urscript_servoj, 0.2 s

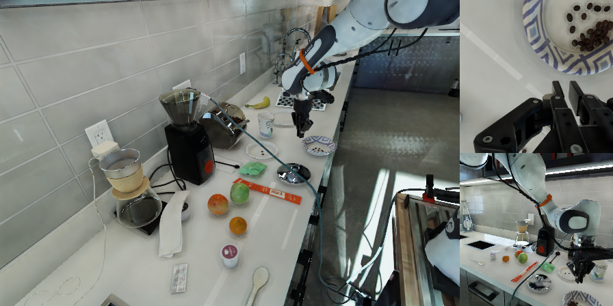R joints -21 30 -18 -110 14 137 -92, 489 -385 85, -2 1 -100, -70 71 2, 15. Camera 303 535 593, 43 -72 -54, -88 -47 -7
servoj([-0.3606, 0.5265, -0.3202, -1.9144, 0.2366, 2.3868, -1.6028])
rq_move(213)

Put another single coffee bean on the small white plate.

servoj([-0.4159, 0.4621, -0.3288, -2.0212, 0.2453, 2.4560, -1.7052])
